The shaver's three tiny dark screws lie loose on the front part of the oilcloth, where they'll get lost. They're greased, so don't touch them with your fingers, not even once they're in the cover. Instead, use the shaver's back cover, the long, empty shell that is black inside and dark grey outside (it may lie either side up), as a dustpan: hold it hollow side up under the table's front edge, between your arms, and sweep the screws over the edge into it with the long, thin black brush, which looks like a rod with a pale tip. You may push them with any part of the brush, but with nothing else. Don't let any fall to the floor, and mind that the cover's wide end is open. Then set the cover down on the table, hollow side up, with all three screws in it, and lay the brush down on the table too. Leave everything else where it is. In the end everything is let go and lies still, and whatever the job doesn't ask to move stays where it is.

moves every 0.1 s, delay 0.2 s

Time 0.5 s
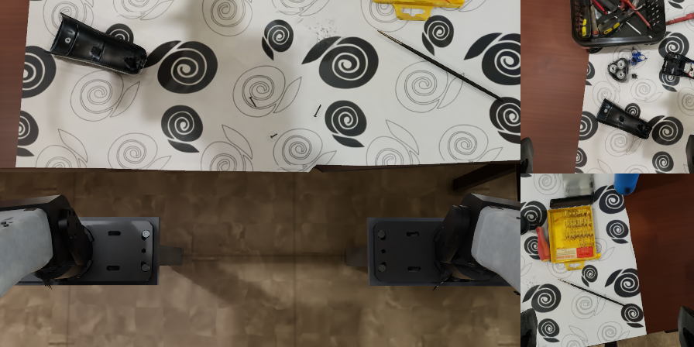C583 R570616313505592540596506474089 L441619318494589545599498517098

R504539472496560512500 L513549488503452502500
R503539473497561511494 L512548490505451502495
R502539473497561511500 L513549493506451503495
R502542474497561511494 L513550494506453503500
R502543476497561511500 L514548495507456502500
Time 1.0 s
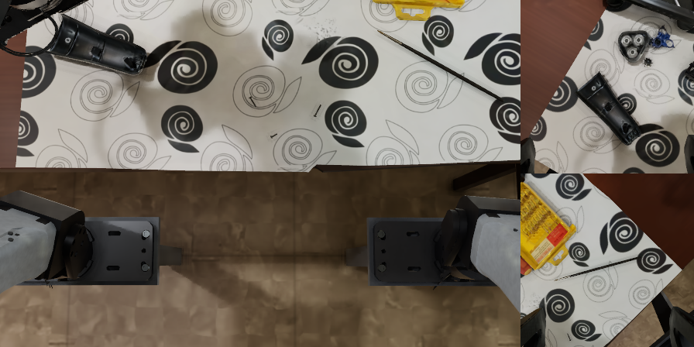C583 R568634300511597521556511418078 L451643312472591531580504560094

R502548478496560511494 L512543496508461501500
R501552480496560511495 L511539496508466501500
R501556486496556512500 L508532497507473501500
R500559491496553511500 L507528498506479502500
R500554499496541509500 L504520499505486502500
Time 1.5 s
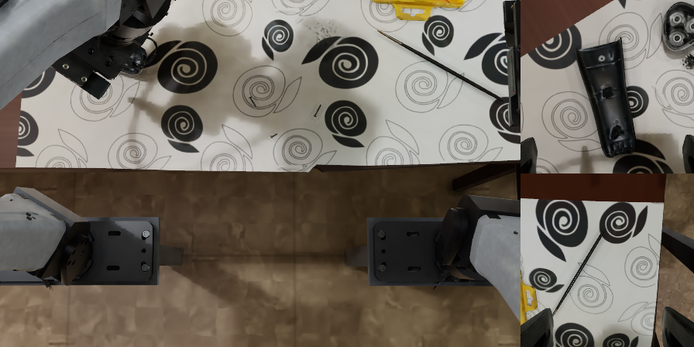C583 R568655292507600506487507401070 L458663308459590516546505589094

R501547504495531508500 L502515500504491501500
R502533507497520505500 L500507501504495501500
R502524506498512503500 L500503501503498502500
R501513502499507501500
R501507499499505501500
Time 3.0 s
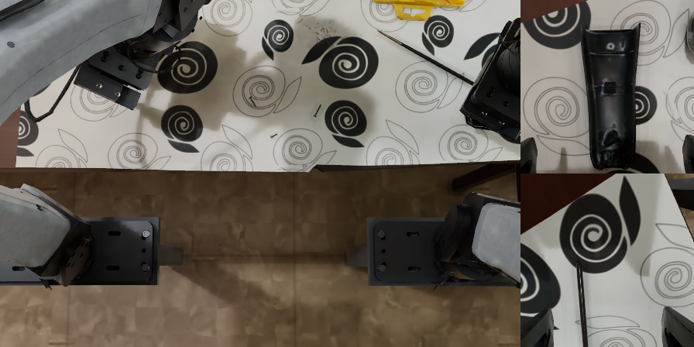C583 R569675295499600500449499414070 L459669308455588515534502594094

R502505503500500499460
R502507503500500500481
R502505502
R502505502
R502505503500500499500
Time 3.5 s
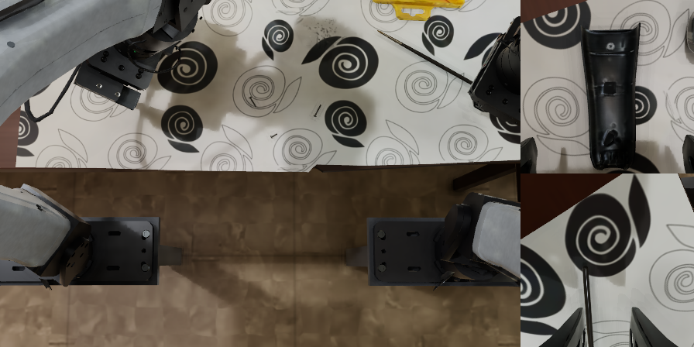C583 R569677296499600500448499415030 L459669308455588515534502594094

R502506503
R501505501
R502505501
R503506502
R503507503499500499500
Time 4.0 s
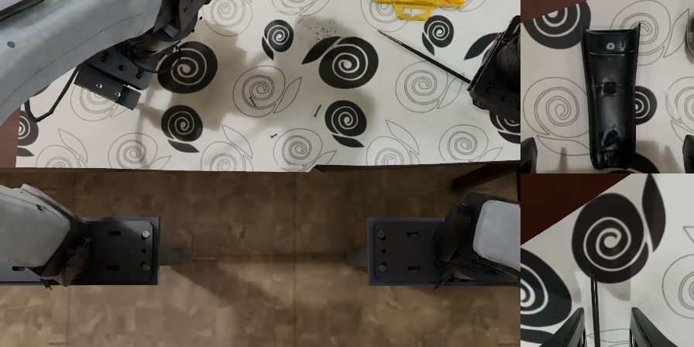C583 R570679297499600501447500415030 L459669308455588515534502594094

R502505502
R502505502
R502505504
R502504503
R502504501
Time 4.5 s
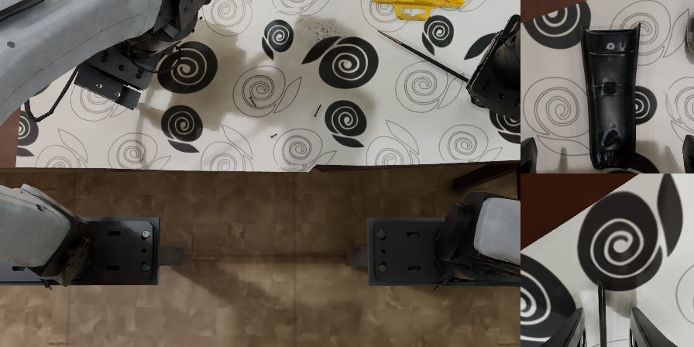C583 R570682299499600500447500415030 L459669308455588515534502594094

R500500500500500500500
hold
R500499500
R500498500
R500497500
R500496500
R500495501
R500494502
R500494502
R500495502 L499509502
R500495502 L497517504
R500495502 L494526503498500500500
R500495502 L492530502
R500495504 L492526501
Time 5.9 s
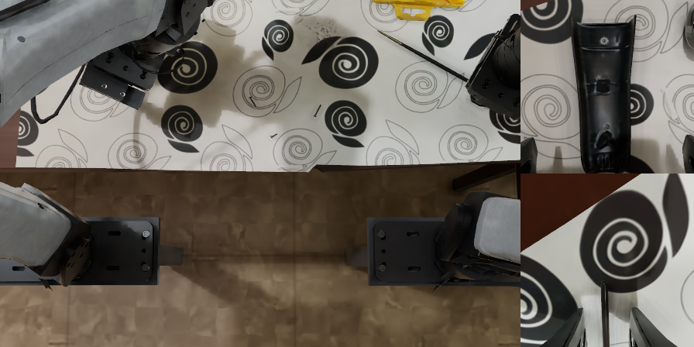C583 R570682299499600500447499415030 L460674309456588517535499594094

R501495505 L493520499497501501500
R501496504 L495510499
R501496505 L495504500
R501497505 L496501501499500500460
R500498504 L496500501499500500460
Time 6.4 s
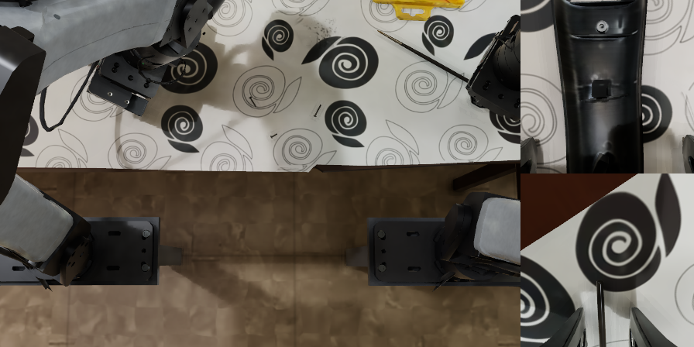C583 R570681299499600500447499415030 L458681309456588516536501593094

L496500500499500500460
L496500500499499500460
L497500500499500500460
L498500500500499499463
L499500500500500499463
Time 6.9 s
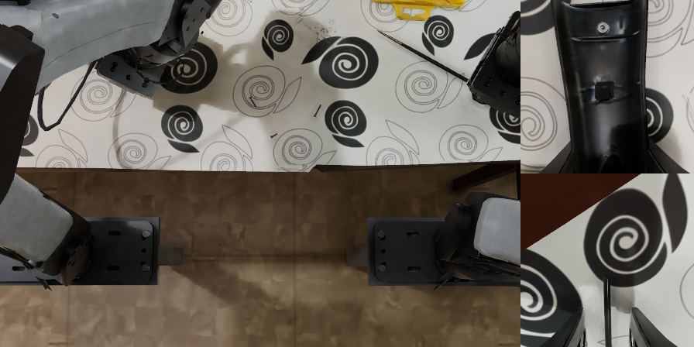C583 R571680299499600501447500415030 L458681310456588516536502593038

L499500500500499500463
R500500500500500500488 L502490498500501500490
R500501500500500500488 L505480496500503499490
R500501500500500500476 L522469485501513499490
R500501499500500500482 L541461479503522497490
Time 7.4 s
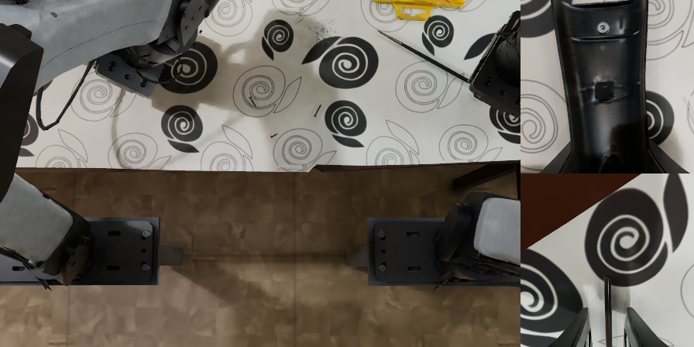C583 R571680300499600501447500415018 L457681308454588513536505593038

L560468470505532496490
L567477464504536496490
L568486456503537496490
L565490450503537496490
L561492446503537496490
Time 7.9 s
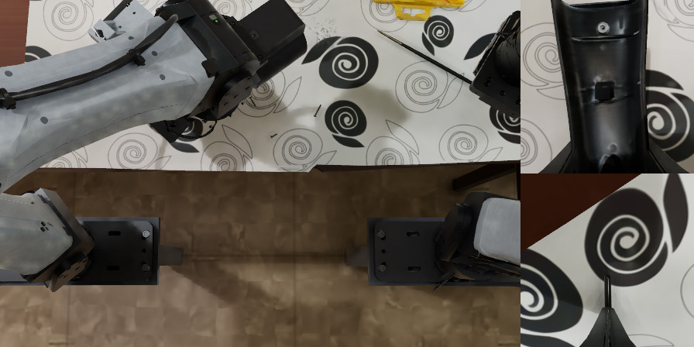C583 R571680300499600501447500415000 L477672294465588531573505568038

L558492442502537496490
R498492499500496500500 L553494443502535496490
R497483499500492500500 L551495444501533496490
R493478504501478499500 L543497451501529496490
R489477512503465499500 L538496456501525496490
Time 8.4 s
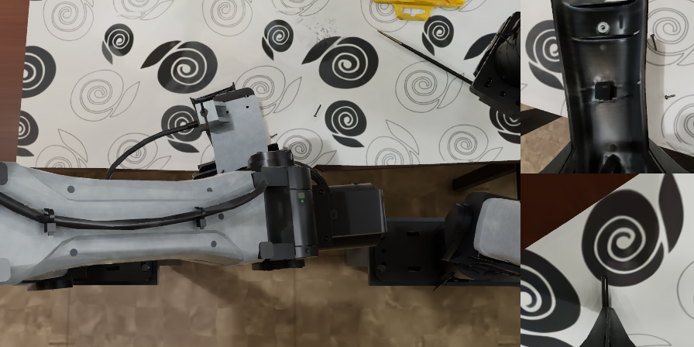C583 R570679298498600499447498415000 L497672270487588545598505520038

R484483512502453499500 L529495466501519497490
R483488511502447499500 L525494474501515497490
R482493510501443498500 L519494484501509496490
R482495510501442498500 L516493490501506496490
R481497510501441498500 L514493494501504496490
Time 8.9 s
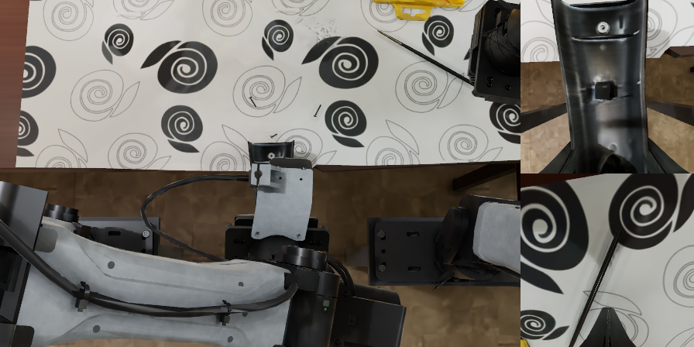C583 R564673300499600500496500400000 L505674258498589546600504495038

R482498510501441498500 L513493495501503497490
R481499510500440497500 L512493495501503497490
R480500511500440497500 L512492495501502496490
R478500511500440497500 L510493496501502497490
R477500512500440497500 L506496499
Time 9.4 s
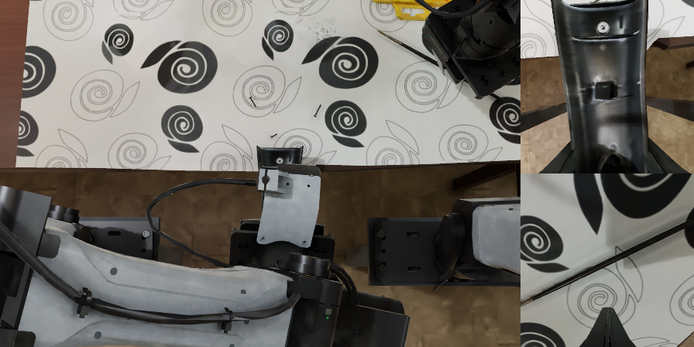C583 R556672303499600501563501422000 L507673257501589546600503493038

R476500514501440498500 L504497500
R475501515501440498500
R473501515502441498500
R471501515502441498500
R468500517502441499500
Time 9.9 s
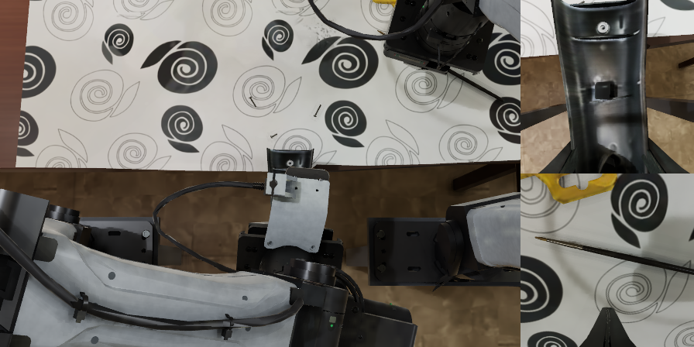C583 R546672306499600500599501484000 L509672257503588547600501492038

R465501519502441499500
R453501524502445499500
R443502528502449500500
R442504528502465501500
R447506525502480501500
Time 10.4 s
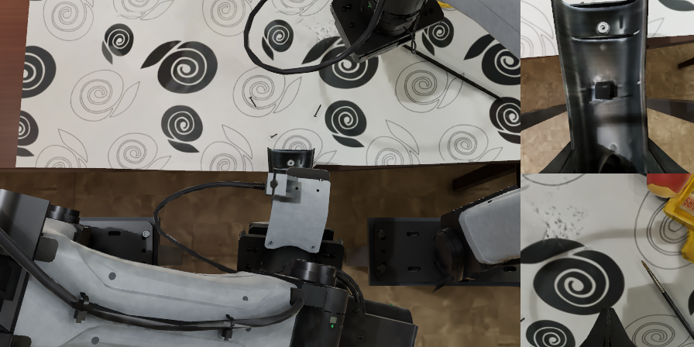C583 R530672314498600502586500551000 L509672257503588547600501492038

R457511518502491502500
R464515512502496502500
R471512505
R473508501
R474504501
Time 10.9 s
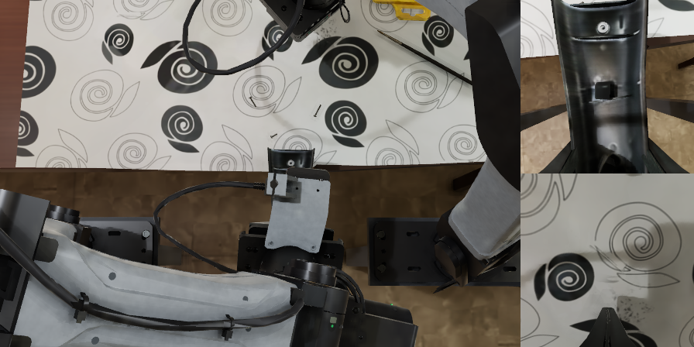C583 R514675320496600504576500566000 L509672257503588547600501492038

R476503501
R484504501
R491505500
R495505500
R496505500
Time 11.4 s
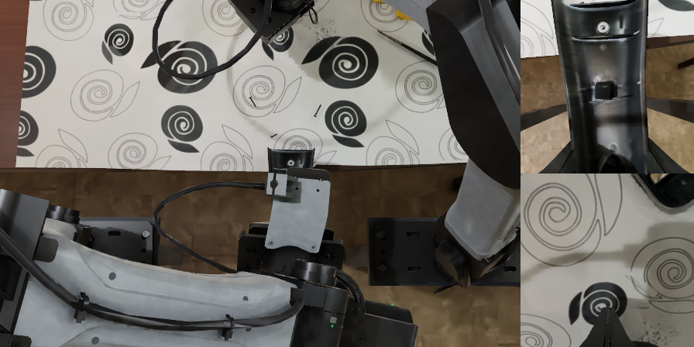C583 R507675321495600505576500565000 L509672257503588547600501492038

R496505500
R496505500
R496504500
R498501500
R499500501
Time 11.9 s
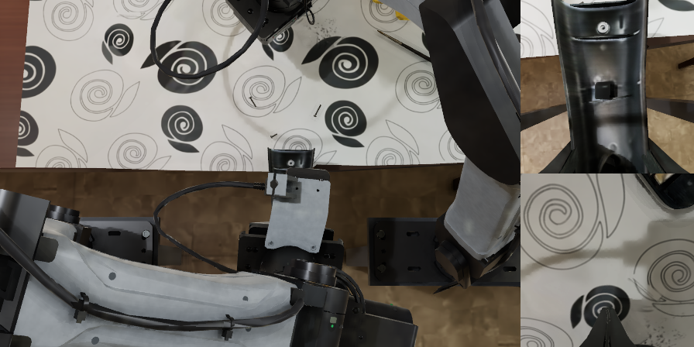C583 R506677320496600504576500565000 L509672257503588547600501492038

hold
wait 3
R509497496500501500500 L499503496501500500490
R518494492499502500500 L499505493503501499490
R538489483499510500514 L498509487506501499490
R555483475498516500507 L496511485509501499490
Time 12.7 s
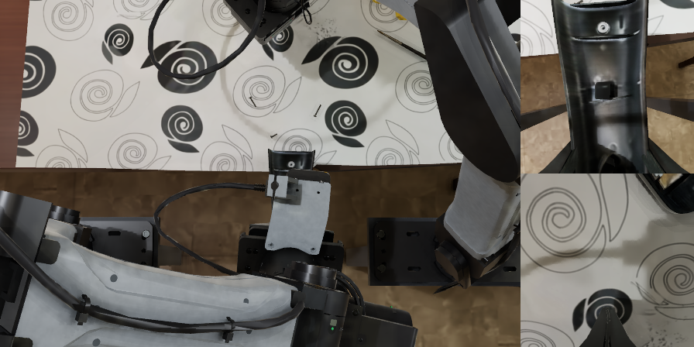C583 R506677320496600504576500565000 L509672255503588547599502490038

R565480474499531500507 L496517484510500498490
R565482474499541500500 L497520484511500497490
R557489475499548500509 L497525489510499497490
R550494477498552500506 L496527493508498497490
R542498480498554500510 L496529499506497497490
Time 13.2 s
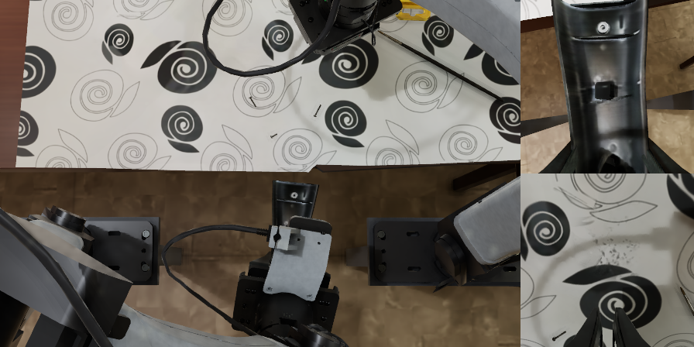C583 R529669311498600503594501533013 L509680246507582556599504483038

R539500481498556500507 L494530503504497498490
R537501481498556500510 L490530507504497501490
R536501480499557500507 L487529510504498502490
R535502480499557500510 L487526509503498502490
R535502479499557500507 L487523509503499503490
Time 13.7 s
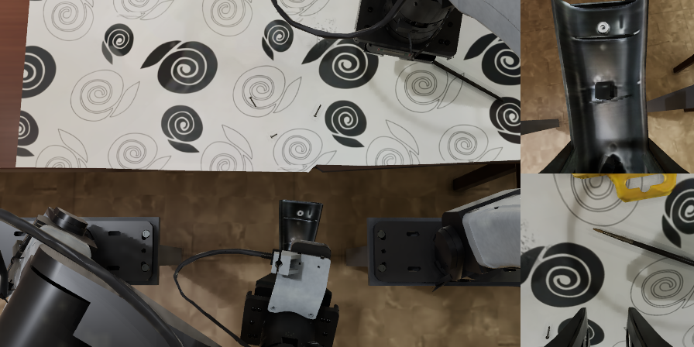C583 R542668306499600502594502466029 L511692244510581558599499485038

R534504479498557500510 L488520513503499503490
R533505478498557501507 L488519517503499503490
R532506478499556501510 L488512530503499503490
R530506477499556501507 L489506541504499504490
R528508477499556501500 L489500544504499505490
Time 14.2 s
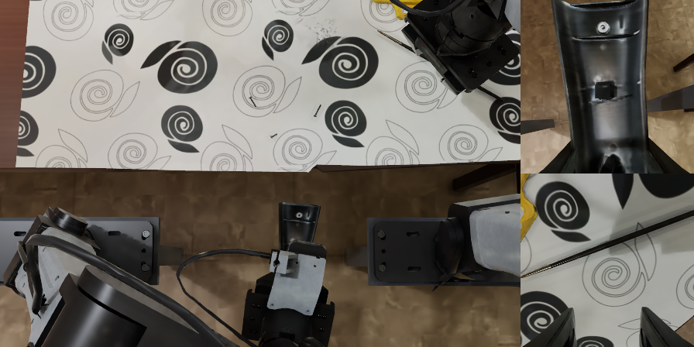C583 R555668302500600502549502413046 L511700245511581558599497485038

R528510478498556501500 L492495538504501504490
R525512480498552502500 L494493524502502503490
R523513483498549502500 L494492515502502502490
R517514487499542502500 L494494509
R513516492500536502500 L493495508
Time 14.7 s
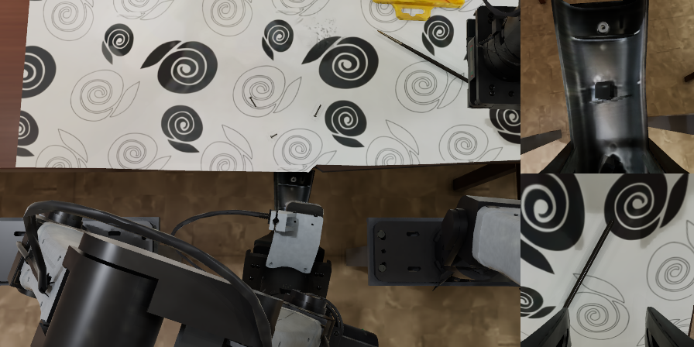C583 R566670297500600500483500401049 L510701256507580560599502486038

R508518494499528502500 L493495508
R505519494498522502500 L493495508
R501515492497514502500 L495496506
R500511490497509502500 L498497504
R499508489498505502500 L499499502
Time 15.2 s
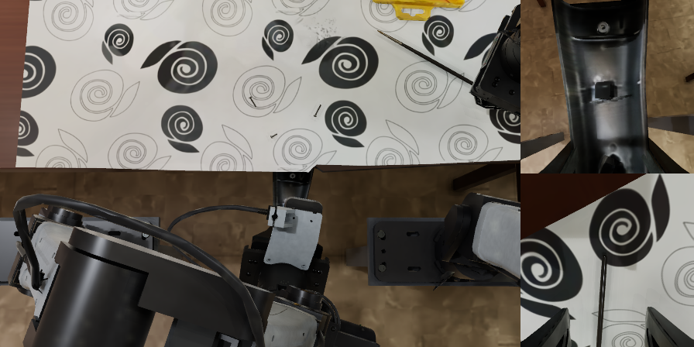C583 R570674299501600502452502412049 L509700257507579560599502485038

R499507490498504502500
R499507490498503502500
R499507490498503502500
R499506492
R499503496
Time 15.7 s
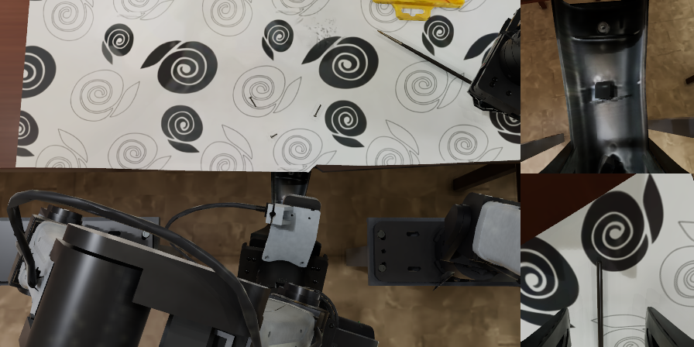C583 R570676297500600500448500414049 L509700258507579561599502485038

hold
hold
hold
hold
R501502502501500500481
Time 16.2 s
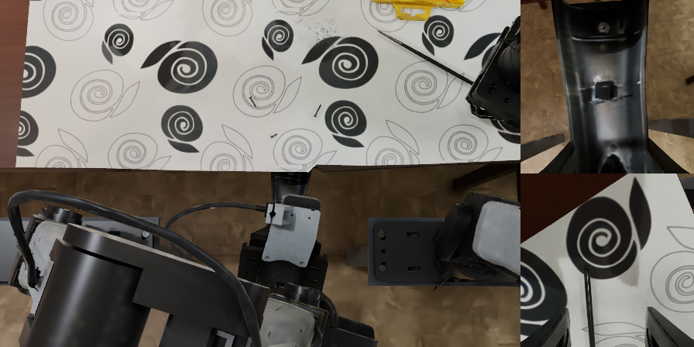C583 R570676296499600499447499415049 L509700258507579561599502485038

R501504503501500499481
R501505502500500500490
R501506501
R501508501
R500508500
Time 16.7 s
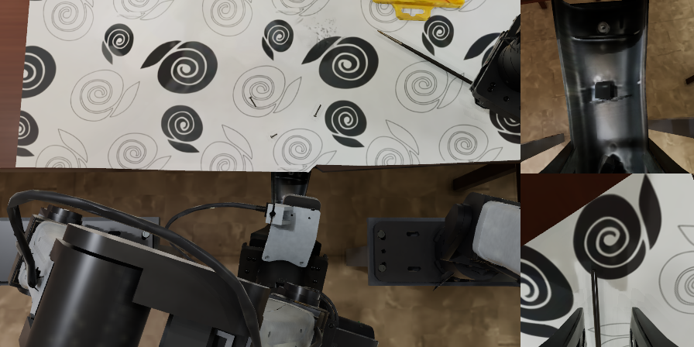C583 R570677298499600502447501415030 L509700258507579561599502485038

R500508500
R500509501
R500508501
R500508500
R500507501
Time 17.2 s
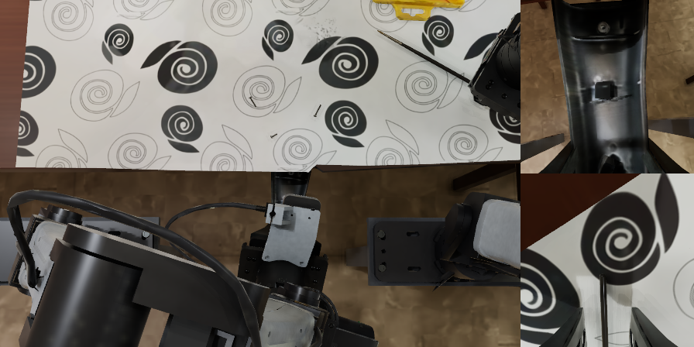C583 R571680299499600502447501415030 L509700258507579561599502485038

R500508500
R500507499
R499507498
R499507498
R500500500500500500500
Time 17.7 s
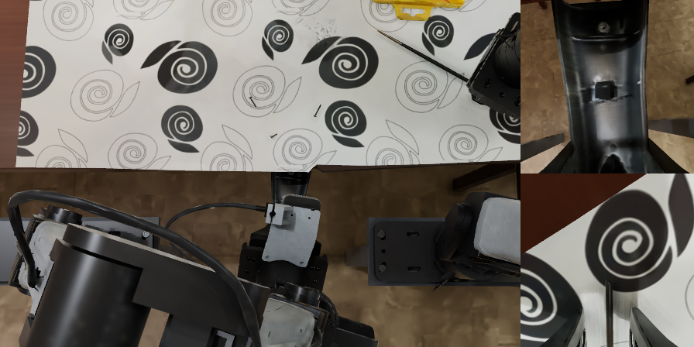C583 R571682300499600502447501415030 L509700258507579561599502485038

hold
R500499500
hold
R500500500500500500484
R500500500500500500484
R500501500500500500492
hold
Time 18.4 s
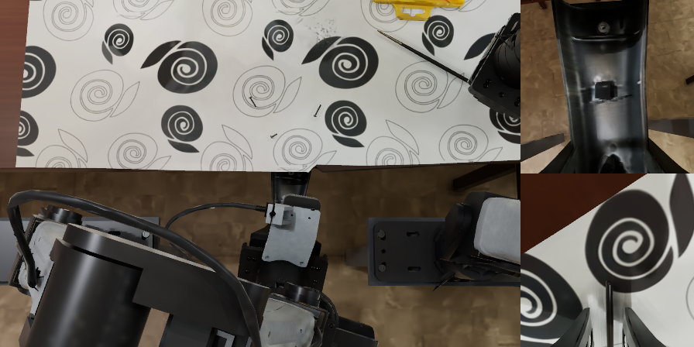C583 R571682300499600502447501415015 L509700258507579561599502485038

R500501500500500500486
R500501500500500500486
hold
hold
hold
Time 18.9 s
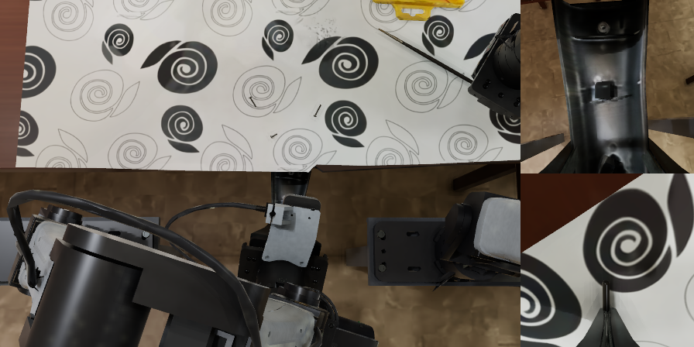C583 R571682300499600502446501416003 L509700258507579561599502485038

hold
hold
hold
hold
R500500500
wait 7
R500500500499500499498
R500500499498500497498
R500500499497500496498
R501502499496500495498
R501502499496499495498
R501501499497499496498
R501501499497499497498
R501500499497499497498
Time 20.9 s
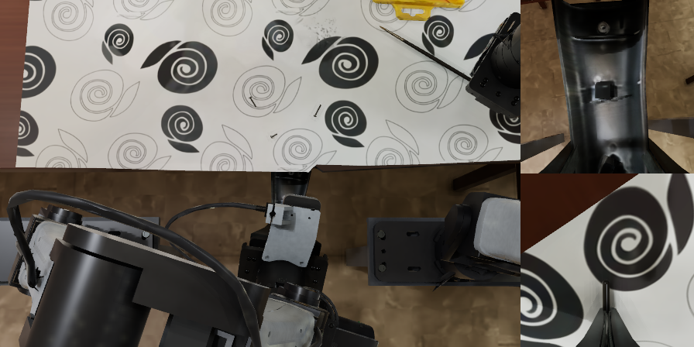C583 R571682300501600502445502416003 L509700258507579561599502485038

R500500500500500500498
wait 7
R498491500498495501498
R496482500497491502498
R492477505498477501498
R489473516503465501498
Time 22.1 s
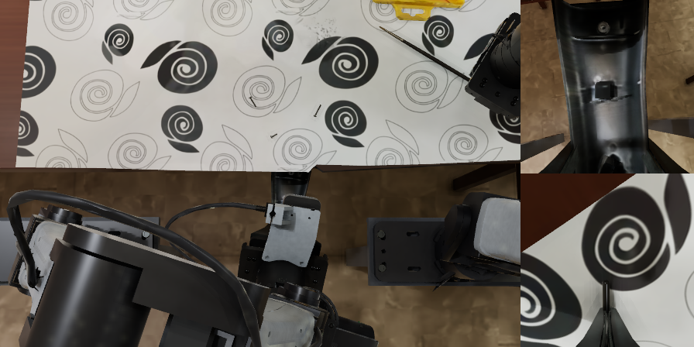C583 R570681297500600497446497416003 L509700258507579561599502485038

R485477519505453501498
R482481519505447501498
R481486517504443501498
R480488516504442501498
R480489515504441501498
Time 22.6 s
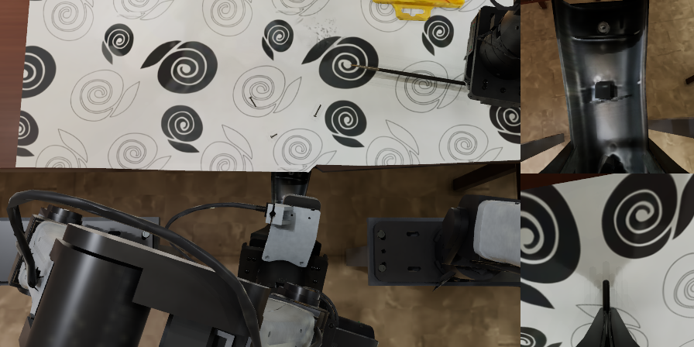C583 R564676300500600497495497400003 L509700258507579561599502485038

R479490516503440501498
R478491517503440501498
R476492517503440501498
R475493516502440501498
R474493517503440501498
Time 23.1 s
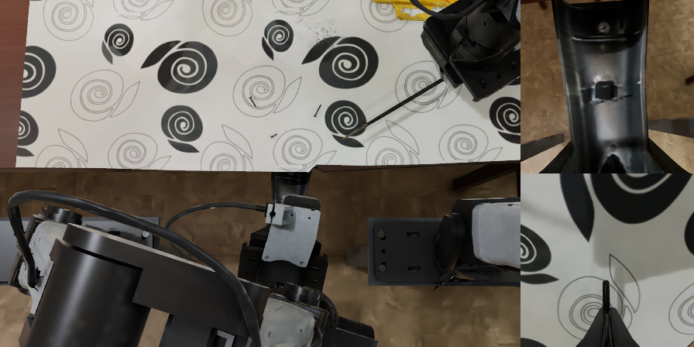C583 R557675302500600497563498422003 L509700258507579561599502485038

R472493518503440501498
R471493519503440501498
R469493520503441502498
R468493521504441502498
R464493521504441503498
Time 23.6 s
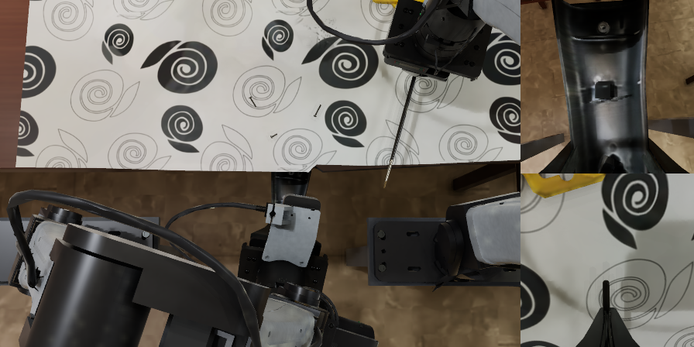C583 R547676305501600497599499484003 L509700258507579561599502485038

R460493522503441503498
R449493527503444503498
R439493531503448504498
R437495531503464504498
R441497529503480504498
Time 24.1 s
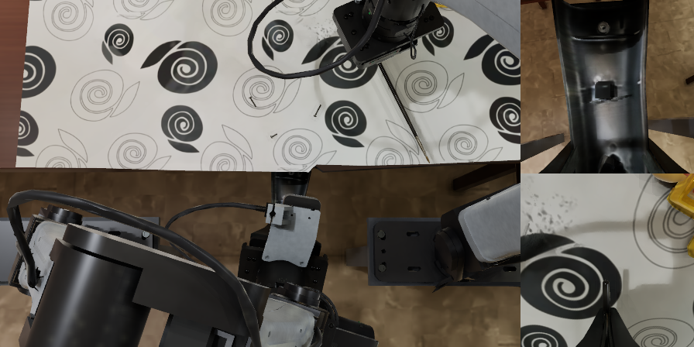C583 R532676313501600499586500552003 L509700258507579561599502485038

R451503520503491505498
R459506514504496505498
R465503507502499504498
R467498505501500504498
R469495505501500504498
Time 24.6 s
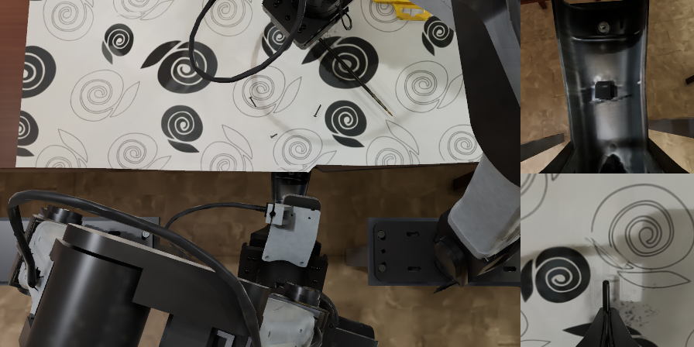C583 R515679319499600502575499566003 L509700258507579561599502485038

R471494504501501504498
R477494503501501503498
R484495503
R488495504
R489495504
